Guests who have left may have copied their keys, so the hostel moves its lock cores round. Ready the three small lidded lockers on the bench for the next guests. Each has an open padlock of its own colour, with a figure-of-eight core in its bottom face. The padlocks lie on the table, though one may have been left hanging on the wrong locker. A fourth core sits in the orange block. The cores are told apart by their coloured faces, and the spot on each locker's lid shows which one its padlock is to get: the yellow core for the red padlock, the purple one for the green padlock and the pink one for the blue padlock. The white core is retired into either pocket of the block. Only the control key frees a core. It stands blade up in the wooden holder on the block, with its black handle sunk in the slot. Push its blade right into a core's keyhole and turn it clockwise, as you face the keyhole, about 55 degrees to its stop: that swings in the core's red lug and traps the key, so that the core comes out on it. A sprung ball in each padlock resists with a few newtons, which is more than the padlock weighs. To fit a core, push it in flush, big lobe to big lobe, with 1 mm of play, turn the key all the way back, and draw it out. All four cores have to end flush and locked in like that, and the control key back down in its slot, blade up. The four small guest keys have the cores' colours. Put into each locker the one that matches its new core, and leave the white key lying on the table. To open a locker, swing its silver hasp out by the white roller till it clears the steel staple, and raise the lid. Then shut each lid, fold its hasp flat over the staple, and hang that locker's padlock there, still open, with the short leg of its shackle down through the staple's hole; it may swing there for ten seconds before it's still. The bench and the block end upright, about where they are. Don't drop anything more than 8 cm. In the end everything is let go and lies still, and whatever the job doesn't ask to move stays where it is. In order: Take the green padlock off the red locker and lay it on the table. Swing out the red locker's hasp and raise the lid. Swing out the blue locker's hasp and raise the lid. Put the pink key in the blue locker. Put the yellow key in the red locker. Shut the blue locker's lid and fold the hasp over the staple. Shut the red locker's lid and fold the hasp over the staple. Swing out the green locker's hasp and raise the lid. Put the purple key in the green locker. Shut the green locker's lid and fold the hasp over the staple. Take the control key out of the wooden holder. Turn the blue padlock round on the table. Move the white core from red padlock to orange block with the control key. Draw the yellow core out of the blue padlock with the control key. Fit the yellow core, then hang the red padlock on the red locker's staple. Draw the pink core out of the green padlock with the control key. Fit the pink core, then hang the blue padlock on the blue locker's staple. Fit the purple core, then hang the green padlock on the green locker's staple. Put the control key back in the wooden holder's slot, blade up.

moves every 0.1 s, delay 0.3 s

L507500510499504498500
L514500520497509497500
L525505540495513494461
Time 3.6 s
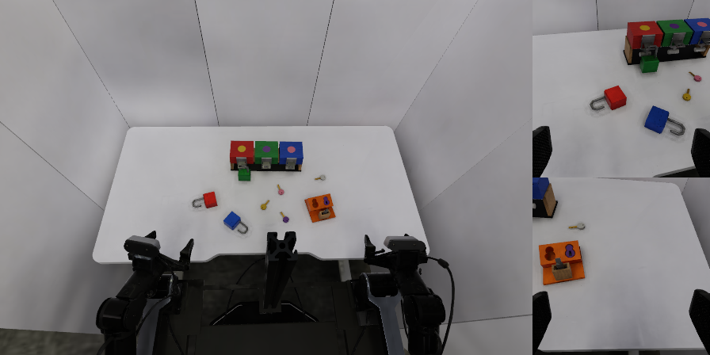C560 R585691314502553585600493502101 L441687311519549585598496480101

L534510554494516492461
L534521562494512493475
L531528564494508495494
L526534560497502499500
L522537557499499501500
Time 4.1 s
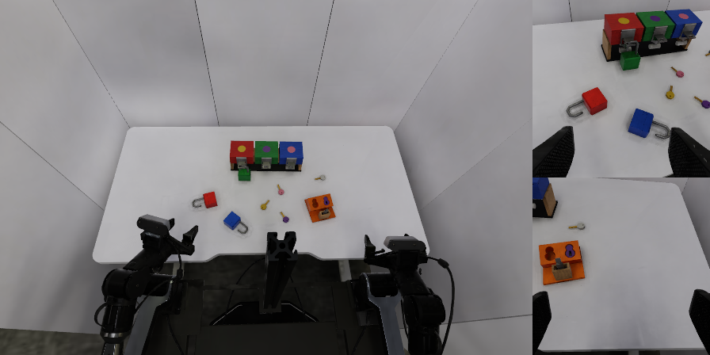C560 R585691314502553585600493502101 L448690324533555577594489467065

L519533548502497502500
L516530542503497504500
L517526536504497503500
L518525534505498502500
L524527537507496501500
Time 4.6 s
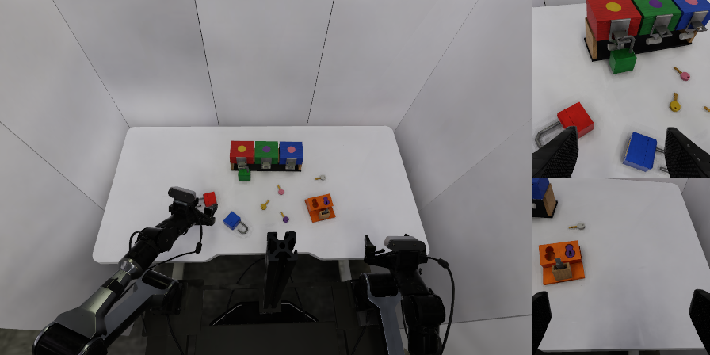C560 R585691314502553585600493502101 L457706346536560571592487464062

L530528540508495500500
L535528544512493500500
L538525547515490498500
L537525547518486497500
L535525544519482497500
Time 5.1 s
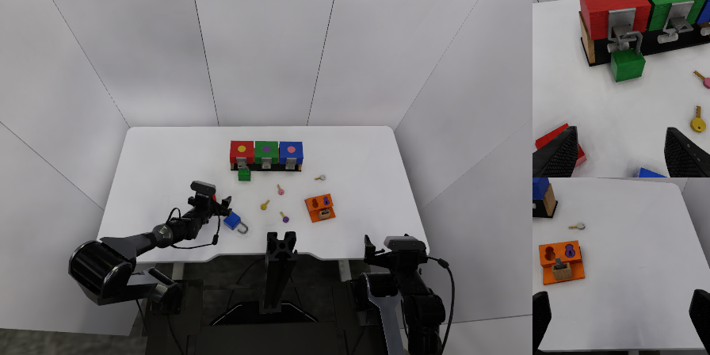C560 R585691314502553585600493502101 L465719359531560573594492466062

L526527538519476498500
L518528532518471500500
L506520528513478500500
L498511527508487500500
L497502518504495500500
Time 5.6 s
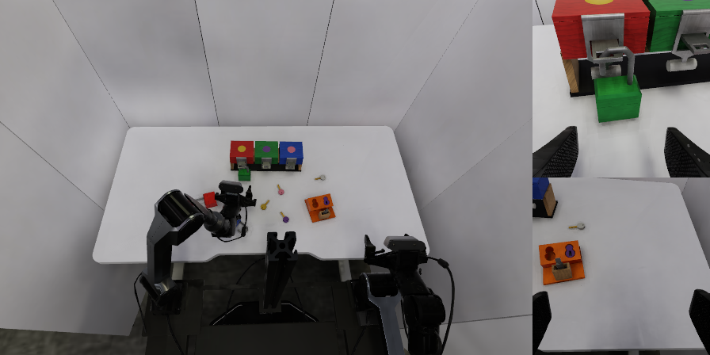C560 R585691314502553585600493502101 L480734377517545588598499482062

L497498512503498500500
L499497506
L501498503
L502497503
L502497503
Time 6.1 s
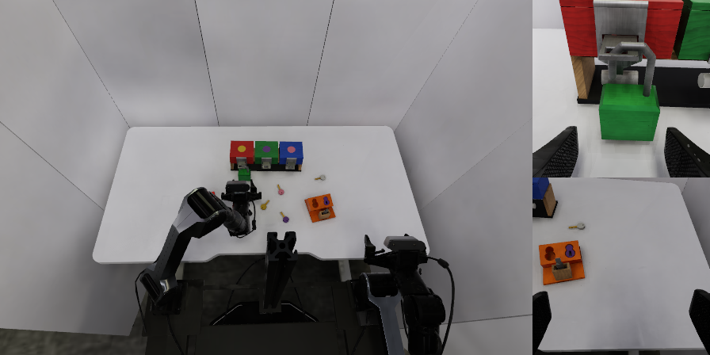C560 R585691314502553585600493502101 L481740385498536593600499502062

L501497502
L500498501
hold
hold
hold
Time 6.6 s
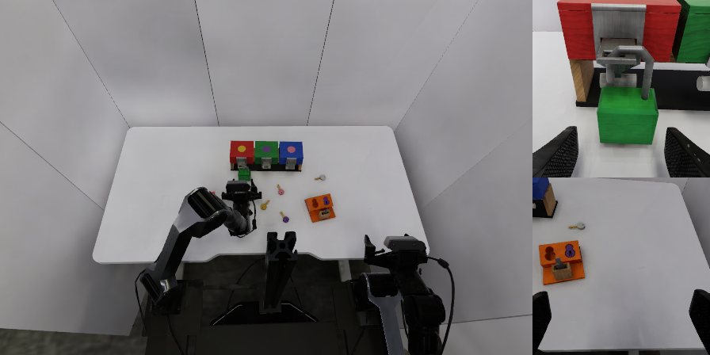C560 R585691314502553585600493502101 L481740386498535594600499502062

hold
L501503506
L503505512501501501500
L504507518
L503508521
L502508520
L502508518
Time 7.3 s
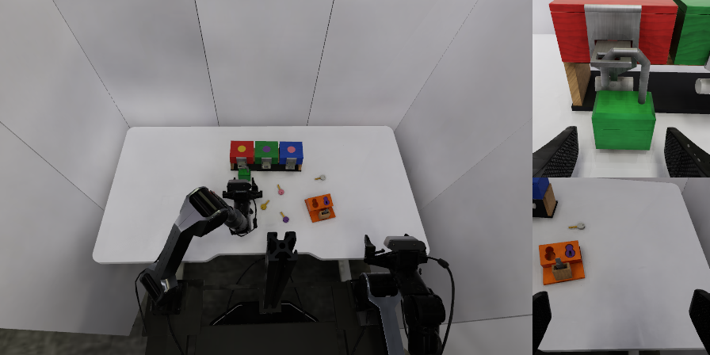C560 R585691314502553585600493502101 L482741388499533594600500501062

L501507510
L501506504
L501504500
L502503499
L502503499
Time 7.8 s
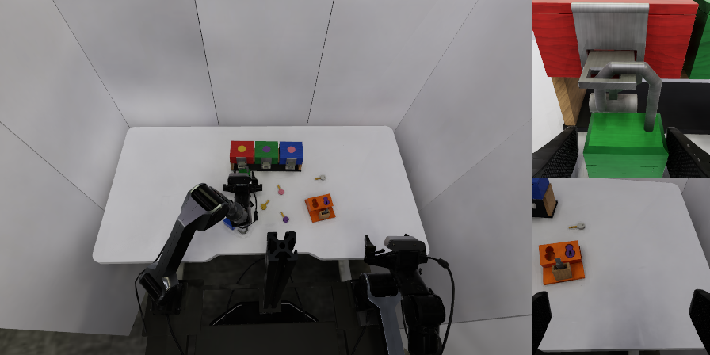C560 R585691314502553585600493502101 L481743396498532595600501502062

L502503499
L502502499499501500460
L501501500499501500460
L501501500500500500460
L500501499500500500460
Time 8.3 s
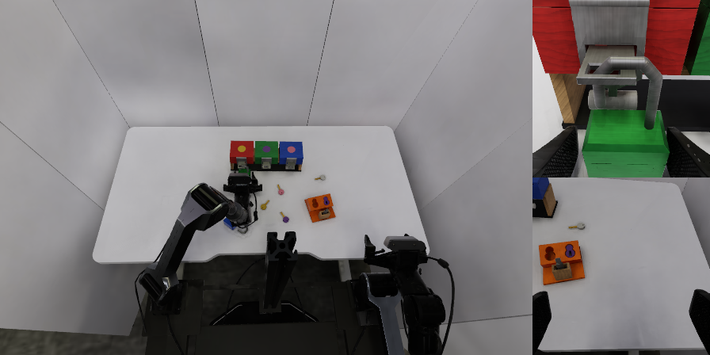C560 R585691314502553585600493502101 L481743396499533594600501501062

L501500500500500500460
L502493498
L502486497
L503482497500501499490
L503478497
L502476500
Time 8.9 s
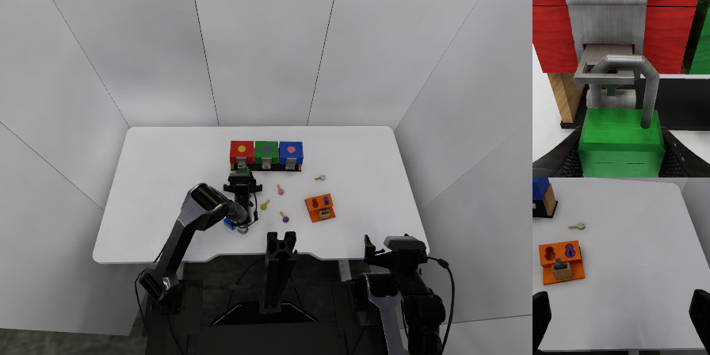C560 R585691314502553585600493502101 L482743396499534594600501500048

L503476501503499499490
L502480501503499499490
L501484501503499499490
L501485502504498498490
L501485502504498498490
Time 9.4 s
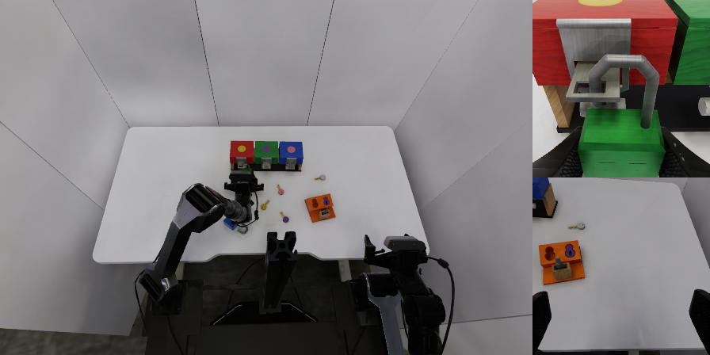C560 R585691314502553585600493502101 L483740395501537593600501498048

L501484502504498498490
L501485502504499498490
L501486502504499498490
L501490501504499499490
L500494501
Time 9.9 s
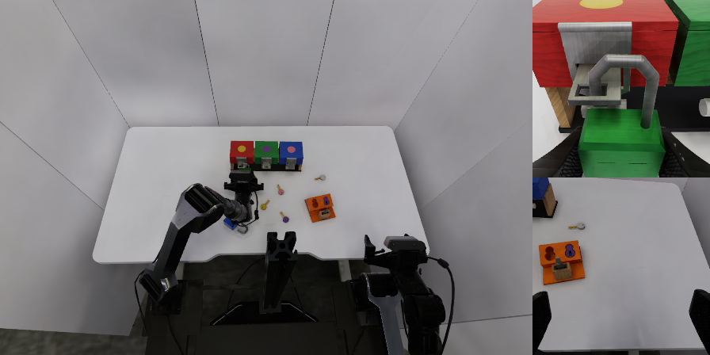C560 R585691314502553585600493502101 L483740395500537593600501499048

L499497501
L498499501
hold
hold
R492501509498496501500 L497498493500500498490
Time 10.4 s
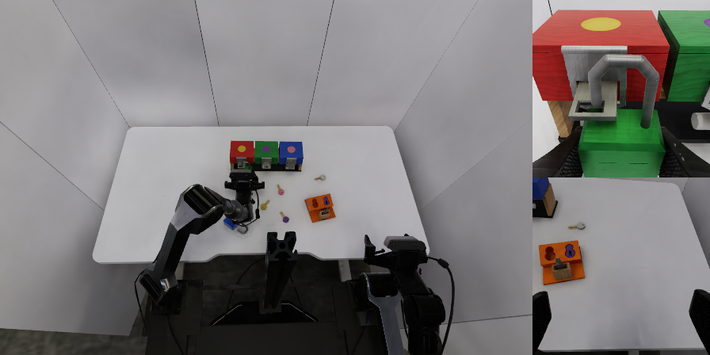C560 R585691314502553585600493502101 L484737395500534594600501499048

R484502519496492502500 L496496485501500497490
R471506537493486505460 L496499476500501498490
R461509552491482507460 L500503470499502500490
R459517561491483508466 L497507472494513507490
R461522564493486508485 L492509476490523513490
R465528563497490506495 L486509472485533520490
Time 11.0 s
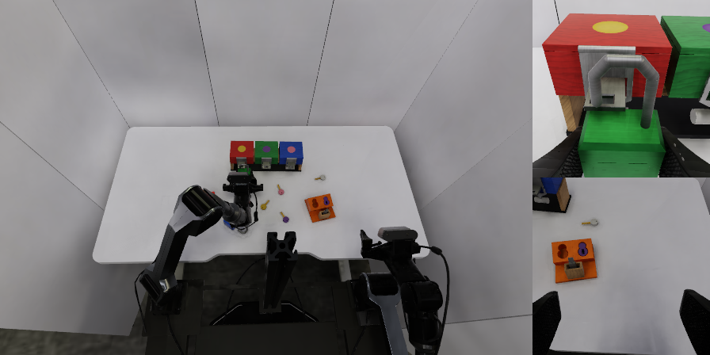C560 R581692319496557582600495508087 L483735392500533594600499500048

R468530562500493504500 L482510466482538525490
R472529555503495502500 L478507456480540530490
R476527550504497500500 L475505449480541533490
R477523543506498499500 L472504450482536534490
R477520538507499499500 L470505454485531534490
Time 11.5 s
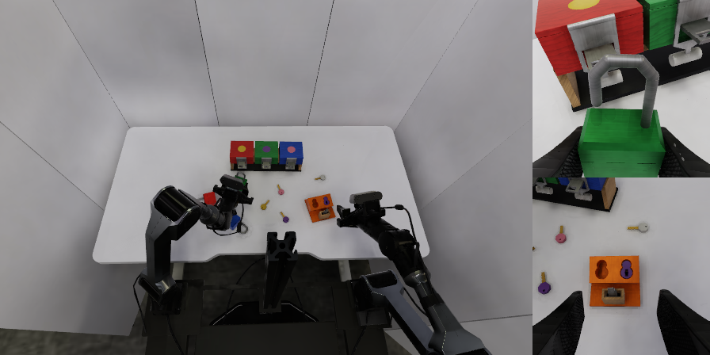C560 R565703343475566571596507528053 L479735381521546586595512470048

R471517537509499501500 L471506461487525531490
R466517538510498501500 L471506466488521529490
R459515546513502502500 L475506468488519526490
R454514554516506502500 L479504469488520525490
R452516559516514501500 L478505466486525528490
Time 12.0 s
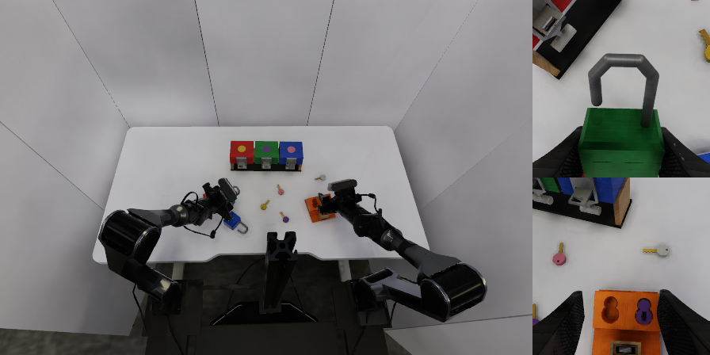C560 R553716361472563573595505532053 L469732363531576558556535425048

R453519558516520500500 L475506462484527531490
R461527547510525500500 L469511461482529536490
R470533537504528500500 L465514462481531540490
R485527530501520500500 L461518468482532542490
R497519527501511499500 L460522472483532543490
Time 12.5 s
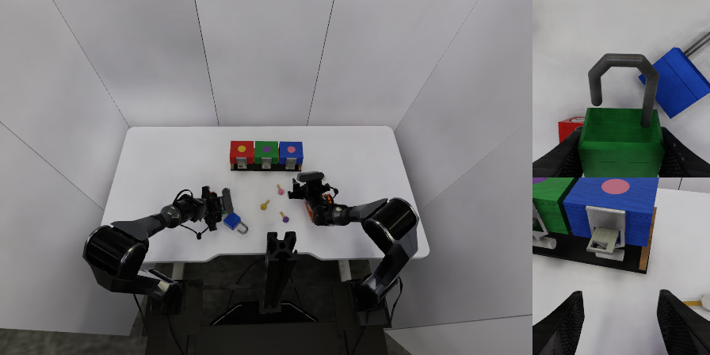C560 R533727382482550585598501520053 L461733351516592537515535407048

R502507519501504499500 L464526479486527537490
R502500513 L468527486488522531490
R500497507 L476526491492512520490
R499498504 L481525492494505513490
R499498504 L484523491496501509490
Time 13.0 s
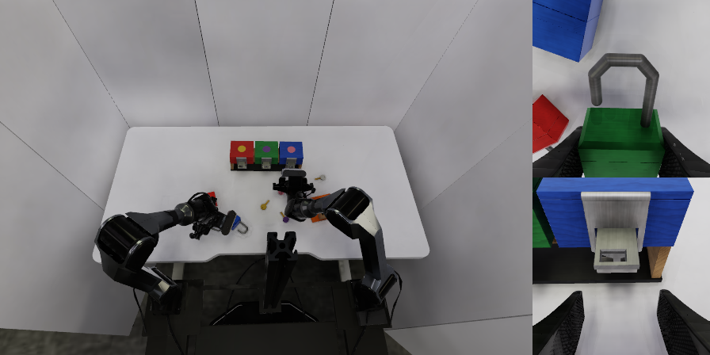C560 R528737391500549587600500500053 L451739342482596520463512408048

R499498504 L487522491496500507490
R500498503 L487516492497500506490
R500499502 L487510491496500506490
L486506491496499507490
L486505491496499507490
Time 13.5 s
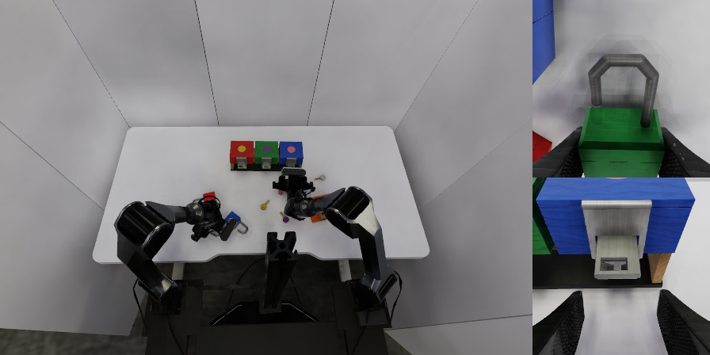C560 R527737392500548588600500499053 L449747342476595519455506411048

L486505491496499507490
L486504491496499507490
L487503492497499506516
L489503492497499505516
L492502494498499503513
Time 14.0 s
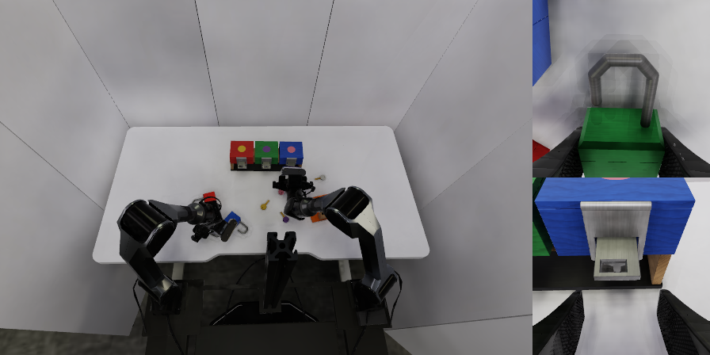C560 R528737393501548588600500499053 L448748342475595519454505411048

L496501497
hold
hold
hold
L502490498
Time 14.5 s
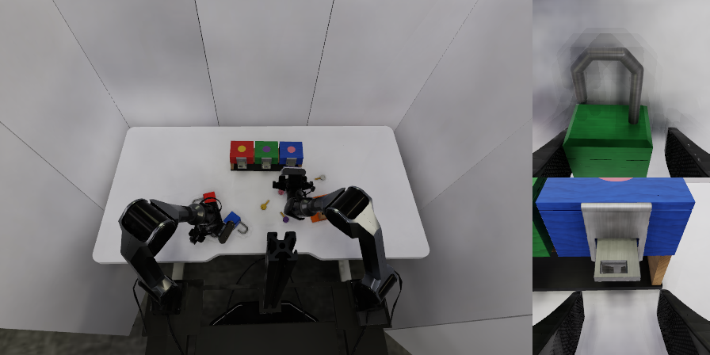C560 R528737393501548588600500499053 L446749340471594516455501411063

L504479497
L508471499501496496500
L514467502502491491500
L524472511506480480500
L531476518509471471500
L534480529513466465489
L537480538516463461489
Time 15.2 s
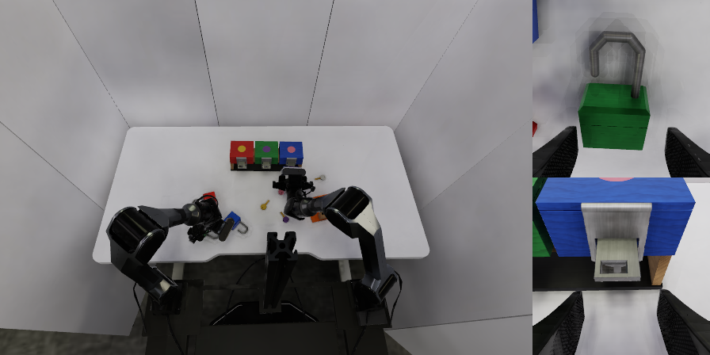C560 R528737393501548588600500499053 L446742339471595515459502409063

L537480547519463460494
L537479552521464459500
L529482552521468464500
L520485549521470470500
L517490542518475475500
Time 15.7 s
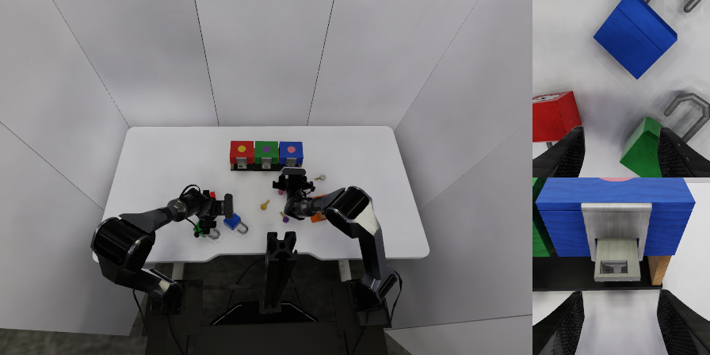C560 R528737393501548588600500499053 L457736349506597525513524404052

L517493537516478477500
L523493534516481476500
L528493534516481474500
L531492541519474471500
L531490548521467470500
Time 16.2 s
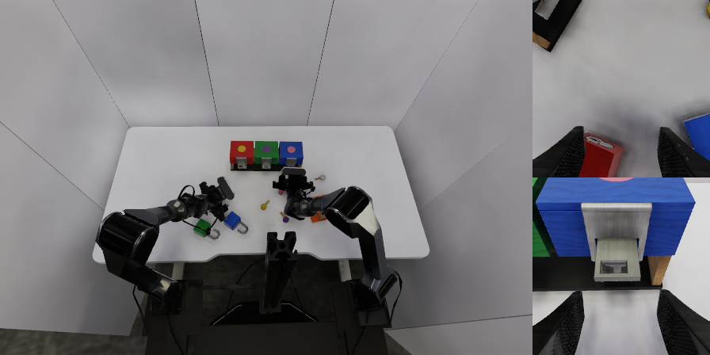C560 R528737393501548588600500499053 L465735364524582551555532423052

L526487550521459471500
L523483550520454471500
L517482544516456474500
L511484536511460476500
L503491532508474484500
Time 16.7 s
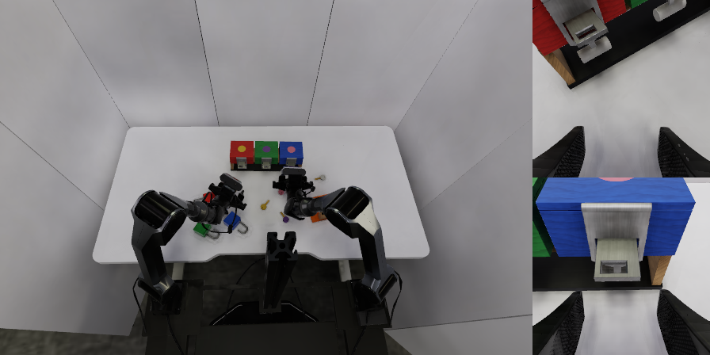C560 R528737393501548588600500499053 L476737378523560577589520458052

L499496530506485492500
L498495522505493497500
L498491515504496498500
L498489510504497498500
L499489508504498498500
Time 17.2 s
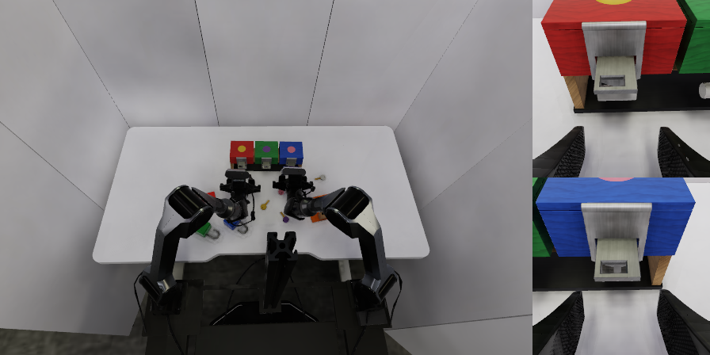C560 R528737393501548588600500499053 L481738390502550587600501497052

L500489508504498499500
L499489507504498498500
L499491506504498499500
L499493504503499499500
L499494503
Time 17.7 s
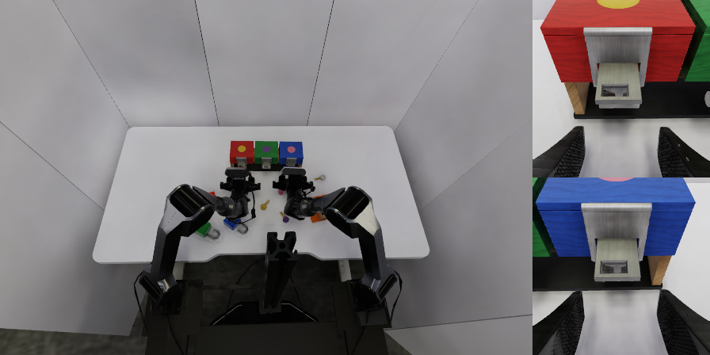C560 R528737393501548588600500499053 L480738392501549587600501498052

L500497502
L500498501
L501498500
hold
hold
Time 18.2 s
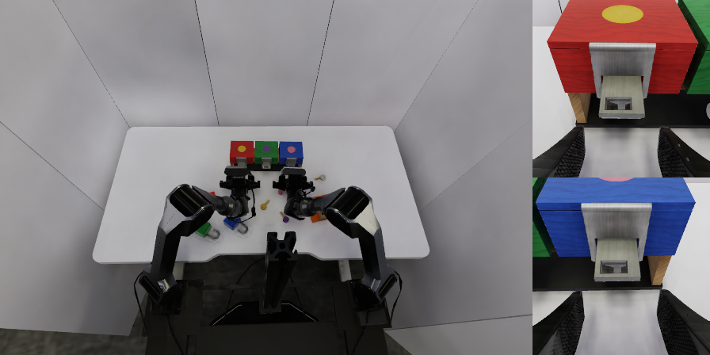C560 R528737393501548588600500499053 L480736393500547588600500500052

hold
R500504509 L500504509
R499507519 L501508518
R499510525501499500500 L501512524
R498512525 L502517524
R497510515 L503516514498502501500
R497507506 L503512506497502501500
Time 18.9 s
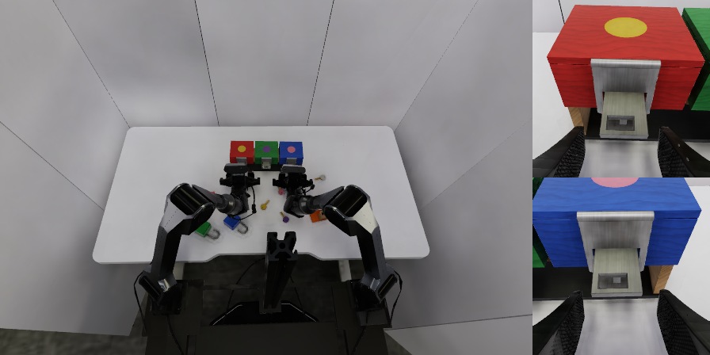C560 R528738397501547588600500499053 L479736397500545589600499501052

R497504500 L503509500497502501500
R497503499 L504508498497502501500
R497503498 L503508498498501501500
R497503498 L503508498
R498503498498499501460 L502506498498501501460
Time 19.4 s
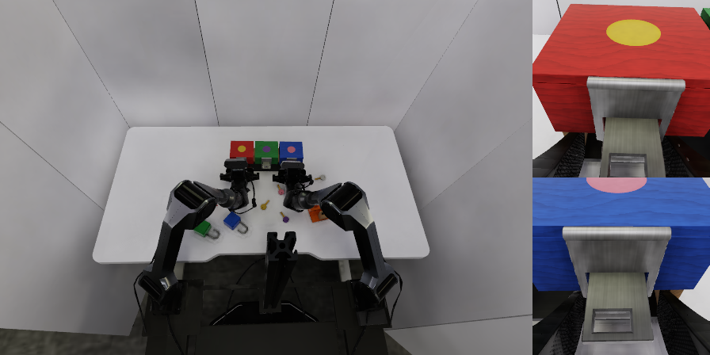C560 R528740402501546589600499500053 L479738403499545589600499502052

R498502499499500501460 L502504498499501501460
R499501499500500501462 L501502499499501501462
R500500500500500500467 L499502499499500501467
R500500500500500500467 L499502499499500501467
R500500500500500500467 L499502499500500501467
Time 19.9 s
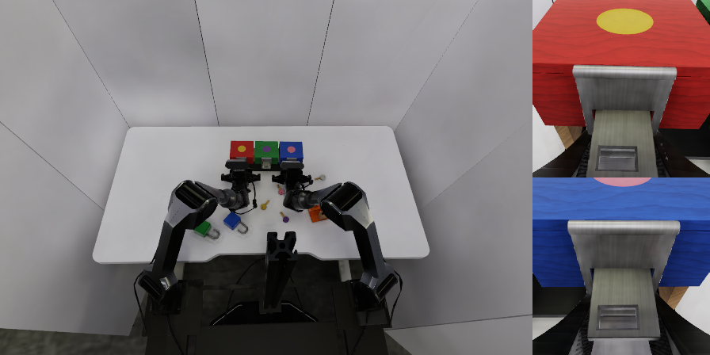C560 R527741402500547588600499500034 L480740402500546589600499501034

L499500491
L499499483
L499498476
L499496473
L499493473
L499491474
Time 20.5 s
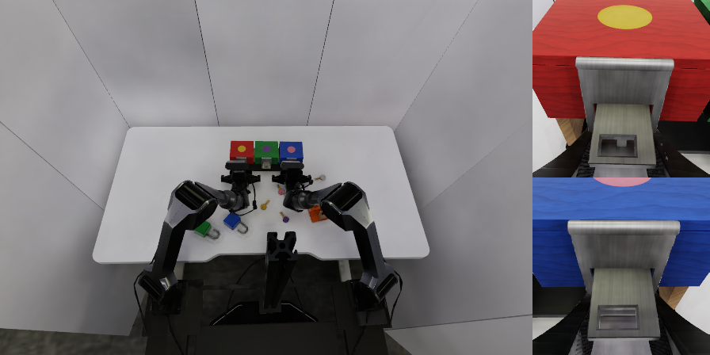C560 R527741402500547588600500500034 L480739400500546589600499501034

L499489477
L499489480
R500499491 L499489483
R499498483 L499489486
R501497477 L499493490
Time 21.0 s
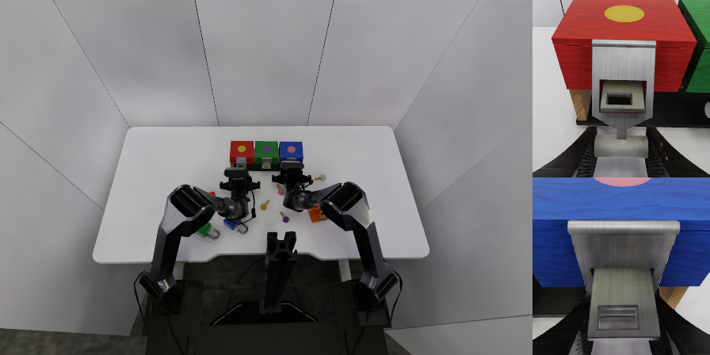C560 R527741402500547588600500500034 L480736391500546589600499501034

R501495473 L499496493
R501492473 L500500496499501501490
R501489474 L501502497
R502487477 L501502497
R502487480 L501502497
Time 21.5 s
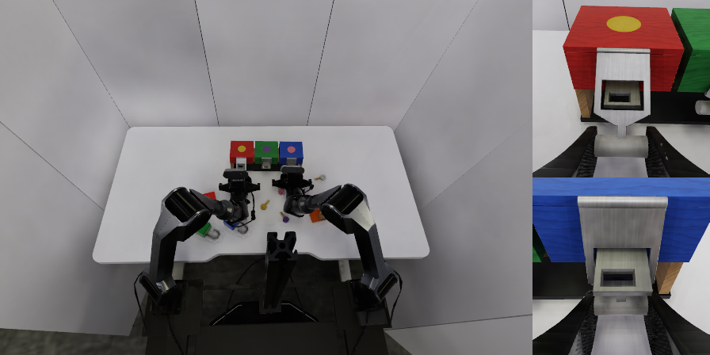C560 R527740396500547588600500500034 L480733389500546589600499501034

R501489485 L501502497
R500490488 L501502497
R500493492 L501502497
R500495494 L501502497
R500497495 L501502497
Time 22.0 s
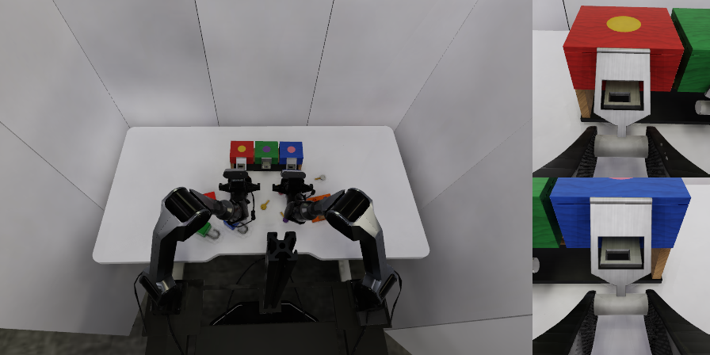C560 R527736389500547588600500500034 L480733389500546589600499501034

R500497495 L501502497
R500497496 L501502497
R500498496 L501502498
R500499497 L501502498
L501502498
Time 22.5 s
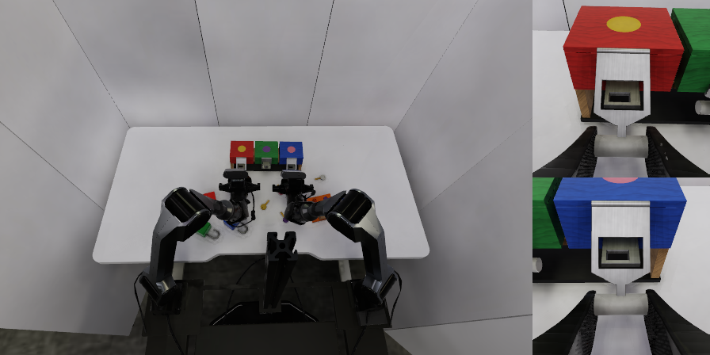C560 R527734388500547588600500500034 L480732389500546589600499501034

L501501498
hold
hold
hold
hold
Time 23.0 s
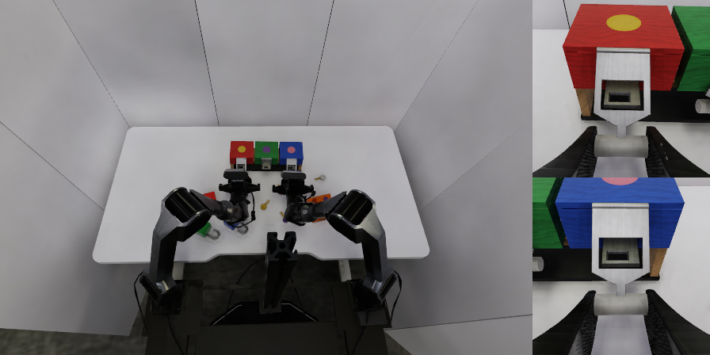C560 R527734387500547588600500500034 L480733388500546589600499501034

L500490503500500500490
L500479507501499499490
L500466512
L499455518
R500502500 L499449530504499500490
R500502500 L499443541506499500490
L499453552507499500490
L499469555505499500490
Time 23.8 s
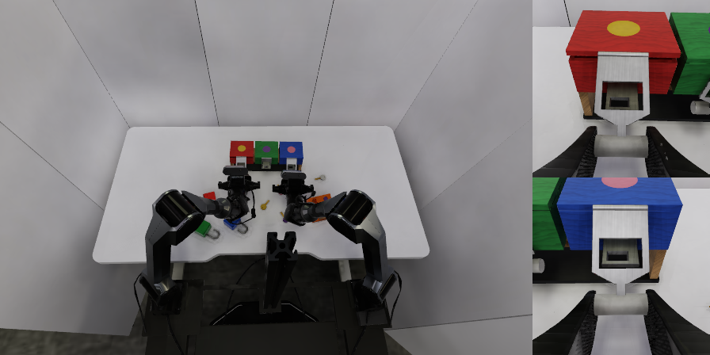C560 R527733388500546589600500500034 L480728388500551586600499501034

R500491504499500501490 L500483556504499500490
R500480507 L500494556503499500490
R500466512 L499497548504499500490
R500454518 L499496541504500500490
R500447529504500501490 L499492527505499500490
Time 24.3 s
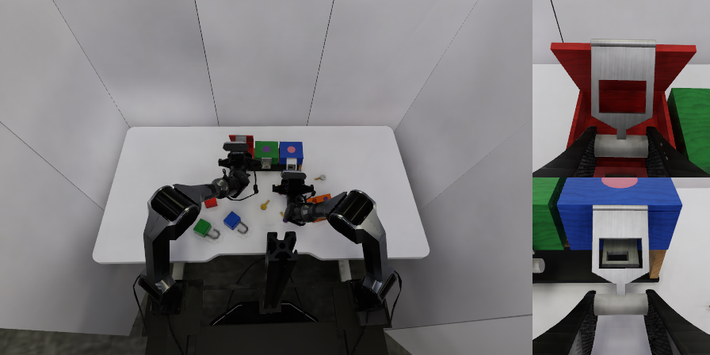C560 R527733387500546589600500500034 L480718404500549587600500501034

R500444538506500501490 L498490517504499500490
R500460545505500501490 L498488510504499500490
R500476549503500500490 L497486507504500500490
R500490552 L497486507504500500490
R500500552 L497487507504499500490
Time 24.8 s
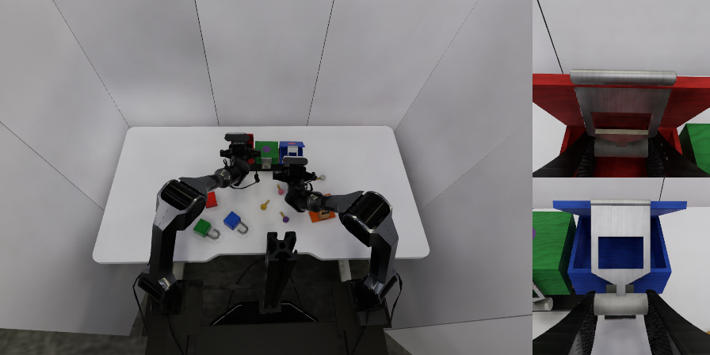C560 R527721395500549587600500500034 L480721416499549587600500501034

R502502543 L497487507504499499490
R502499534 L497487507504499500490
R502495521 L497487507504499500490
R502492513 L497486507504499500490
R502491509 L497487507504499499490
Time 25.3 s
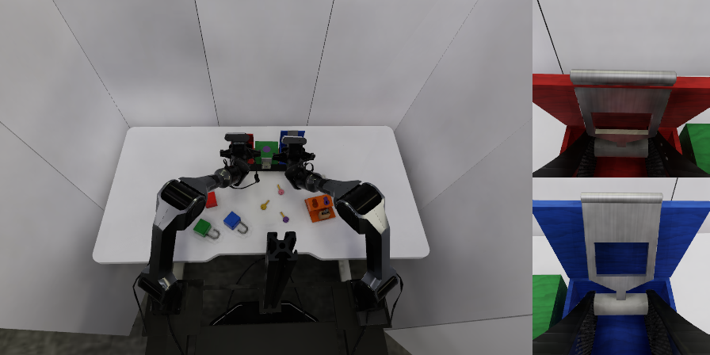C560 R527720413500549587600500500034 L480721416499549587600500501034

R501491508 L497488507503500500490
R500491507 L497489506503499500490
R500491505 L497490505
R500492504 L497492504
R500493503 L498494503
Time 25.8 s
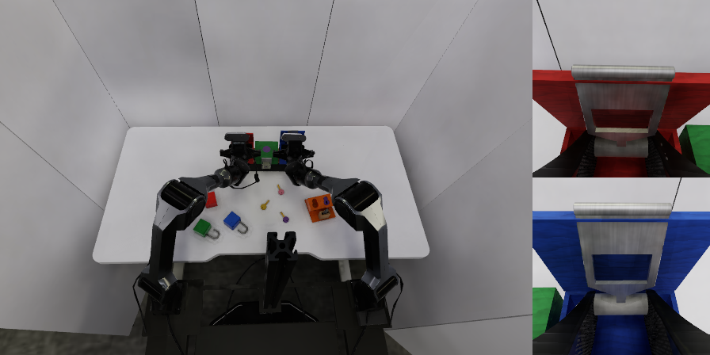C560 R527721416500549587600500500034 L480720416500549587600500501034

R500494502 L498495502
R500495501 L498497501
R500496501 L498498500
R500497501 L498499500
R500497501 L498499500
